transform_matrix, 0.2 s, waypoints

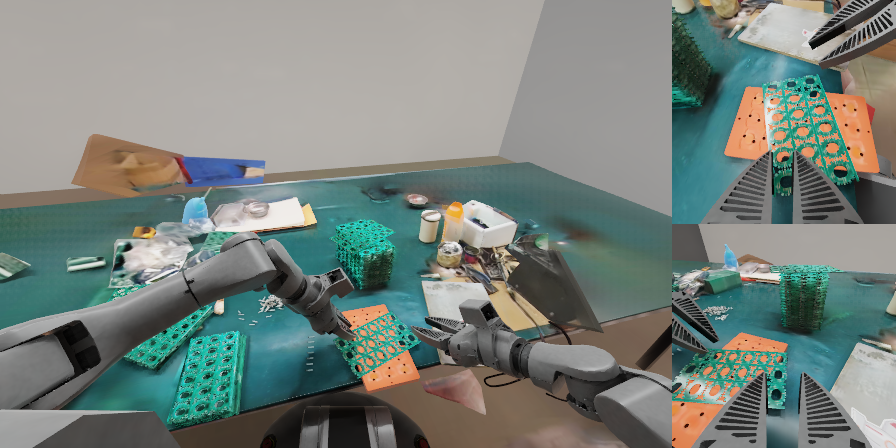R 237 -197 75, 72 46 -53, 54 -84 1, 43. L 240 -7 53, 23 -48 -84, -94 -35 -6, 25. Base. Camera -237 27 654, 86 0 -50, 0 -100 0
right matrix: 0.437 0.545 0.716 0.237 0.293 -0.839 0.459 -0.197 0.850 0.010 -0.526 0.075; gripper: 0.043
left matrix: 0.268 -0.936 0.230 0.240 -0.803 -0.349 -0.484 -0.007 0.533 -0.055 -0.844 0.053; gripper: 0.025
base: 0.000 0.000 0.000

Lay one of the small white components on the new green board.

right matrix: 0.433 0.558 0.708 0.246 0.304 -0.830 0.468 -0.221 0.848 0.012 -0.529 0.080; gripper: 0.048
left matrix: 0.254 -0.946 0.202 0.246 -0.846 -0.319 -0.428 0.009 0.469 -0.063 -0.881 0.056
